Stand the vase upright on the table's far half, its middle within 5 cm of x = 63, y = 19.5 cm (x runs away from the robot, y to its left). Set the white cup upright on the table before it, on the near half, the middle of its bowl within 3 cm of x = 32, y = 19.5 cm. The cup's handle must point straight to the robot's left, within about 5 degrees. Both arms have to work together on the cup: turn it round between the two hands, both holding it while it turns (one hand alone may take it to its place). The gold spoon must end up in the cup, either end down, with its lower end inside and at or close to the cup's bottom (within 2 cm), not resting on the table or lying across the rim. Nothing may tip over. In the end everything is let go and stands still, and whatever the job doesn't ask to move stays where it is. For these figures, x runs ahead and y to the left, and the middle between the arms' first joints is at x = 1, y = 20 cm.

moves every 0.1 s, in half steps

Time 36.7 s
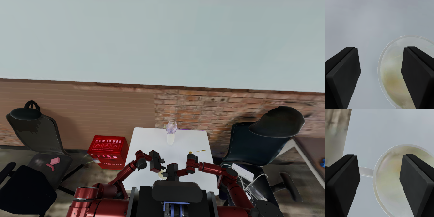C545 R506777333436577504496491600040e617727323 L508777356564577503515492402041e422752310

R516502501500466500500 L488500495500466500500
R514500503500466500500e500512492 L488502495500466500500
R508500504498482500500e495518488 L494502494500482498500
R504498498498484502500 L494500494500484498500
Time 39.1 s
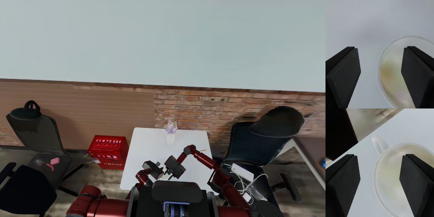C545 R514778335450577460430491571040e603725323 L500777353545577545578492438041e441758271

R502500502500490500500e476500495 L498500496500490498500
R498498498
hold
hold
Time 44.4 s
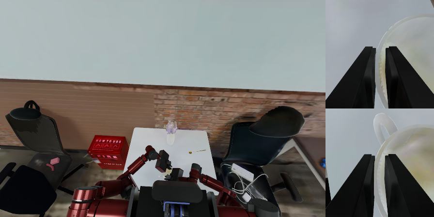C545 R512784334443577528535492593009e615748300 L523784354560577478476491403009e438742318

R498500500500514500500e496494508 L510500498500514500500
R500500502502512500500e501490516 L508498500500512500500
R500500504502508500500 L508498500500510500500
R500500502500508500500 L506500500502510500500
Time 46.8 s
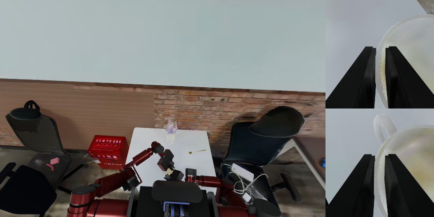C545 R512785335451577542557492582009e612740311 L528785352553577464453492412008e443728329

R500504500 L502504500
hold
R500502500e497476526 L500502500
R500504500e497470532 L500504500
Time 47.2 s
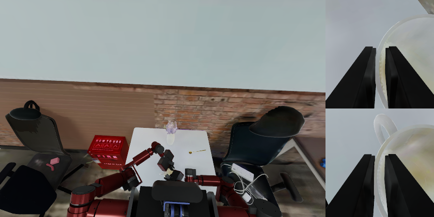C545 R512786335451577542558492581009e612738313 L528786352553577464452492412008e444728329

R502502504 Le496490510
R500502502 L500504500e496490510
R500504500 L498506500
R500506500e495482516 L500506500
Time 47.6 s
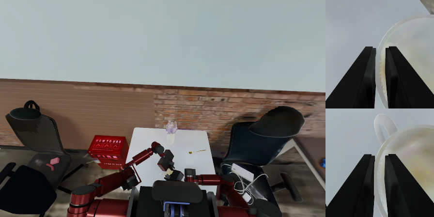C545 R512786335451577542558492581009e612736315 L528786352553577464452492413008e443727330

R500506500e495478520 L500506500
R500500500500500500500 L500500500500500500500
R500500500
hold
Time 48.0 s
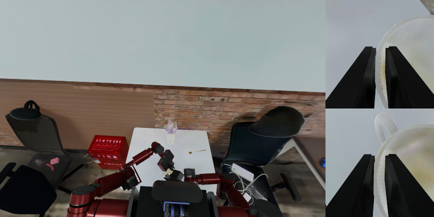C545 R512786335451577542558493581009e612734317 L528786352553577464452493413008e443727330

hold
R500502500500500500531 L500502500500500500533
R500502500500500500531 L500502500500500500533
R500500500500500500516 L500502500500498500518
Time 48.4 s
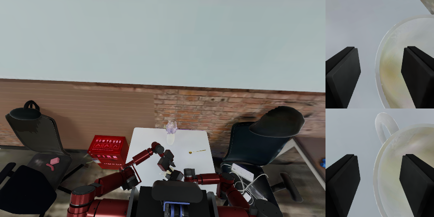C545 R512786335451577541558493581040e612734317 L528786352553577464452493413041e443727330

hold
hold
hold
R500486500 L500484500
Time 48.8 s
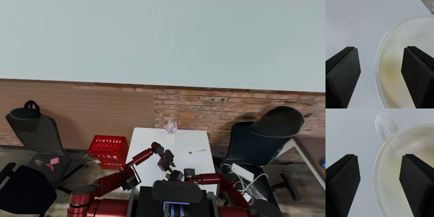C545 R512786335451577541558493581040e612733318 L528786352553577464452493413041e442727330

R500470500 L500470500
R500454500502500500493 L500456502
R498444500502500500493 L500446502
R496448500500498500494 L500452502
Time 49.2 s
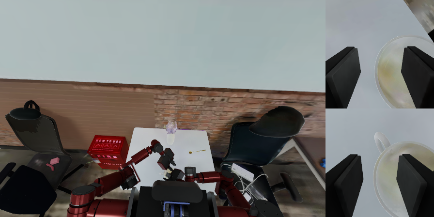C545 R512777335452577542558492581033e611730320 L528776352553577464452493413041e441727331

R498458502 L500460502
R500478502 L500480500
R498494500e500506494 L502496500
Re500508494 L500500500e498494506
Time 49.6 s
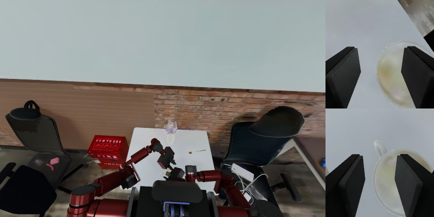C545 R512773336451577542557492582030e610729321 L528773352553577465452493413041e441726331

Le498494506
hold
hold
hold
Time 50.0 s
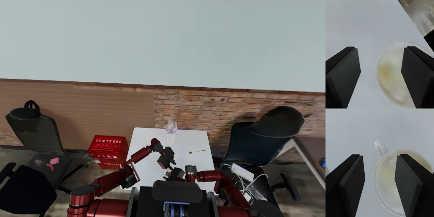C545 R512773335451577541557492582030e610729321 L528773352553577465452493413041e441726332

hold
L490488500
L478476501500496498500
L462460504502490496500
L450450502502488496500
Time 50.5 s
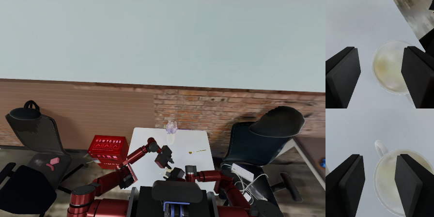C545 R512773335451577541557492582030e610729321 L522765352556576467456494410041e434729332

L442442503502488496500
L438436503502488494500
L438434505502486494500
L436434505502486494500
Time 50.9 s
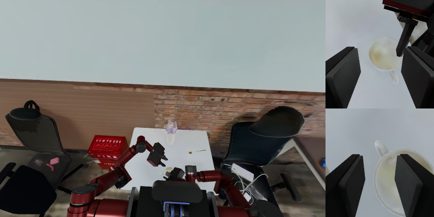C545 R512773335451577541557492582030e610729321 L509751352562574474465496406041e423733332

L436432503504486494500
L436432503504486496500
L442438503502488496500
L448444504502488494500
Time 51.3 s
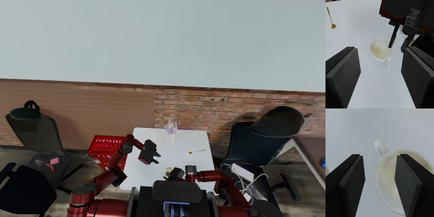C545 R512773335451577541557492582030e610729321 L498739353566572480473498404041e415733332

L460456504502492496500
L470468501502494498500
L486484501
L496496500
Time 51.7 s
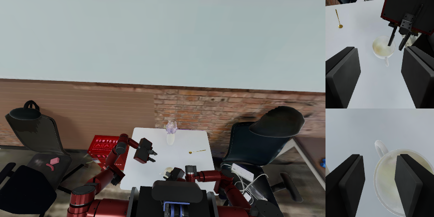C545 R512773335451577541557492582030e610729321 L491732353569571485478500402041e411732333

hold
hold
R502500508500504500500e500500500
R507502526498510500500e502498502
R512504549496518502500e502496504
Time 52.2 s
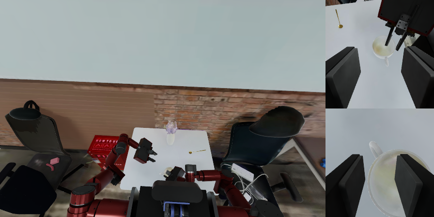C545 R513773339453577543562494578030e610729321 L491732353569571485478500402041e411732333

R521506573494530502500e502492506
R532506593492538502500e500490508
R543506608490544502500e502488508
R558508619488552505500e502486510
